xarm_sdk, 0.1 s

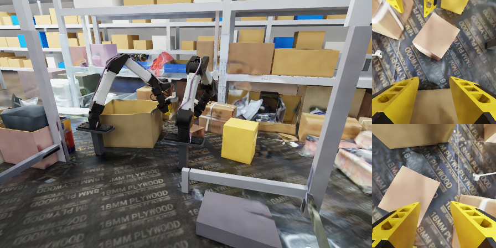R 384 -238 183, 5 48 -88, 100 5 8, 54. L 315 -77 208, 3 -52 -85, -99 -13 5, 56. Camera -907 -541 665, 89 25 -38, 28 -96 0
right.set_servo_cartesian([384.3, -238.2, 182.5, 174.9, -28.3, 95.1])
right.set_gripper_position(489)
left.set_servo_cartesian([314.6, -76.9, 208.0, 176.7, -31.5, -80.8])
left.set_gripper_position(504)

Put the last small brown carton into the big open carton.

right.set_servo_cartesian([367.7, -264.9, 151.1, 178.9, -27.5, 92.0])
right.set_gripper_position(563)
left.set_servo_cartesian([316.0, -93.2, 181.4, 178.6, -30.3, -83.2])
left.set_gripper_position(560)
